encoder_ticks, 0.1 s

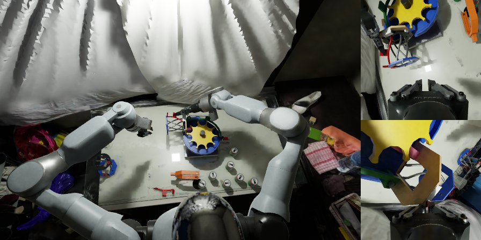R joints -142 -67 75 74 -48 25 29, 592 37 188, 11 78 -62, -59 55 59, 5. L joints -45 -31 80 -108 -24 27 65, 473 161 243, 19 -27 -94, -92 30 -27, 13. Camera 14 46 1230, 46 -3 -89, -8 -100 0
434,1288,2901,2889,1497,2330,2379,5,1541,1691,2961,824,1772,2358,2784,13

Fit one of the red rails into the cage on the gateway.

429,1257,2895,2839,1474,2380,2425,0,1541,1691,2961,824,1772,2358,2784,13
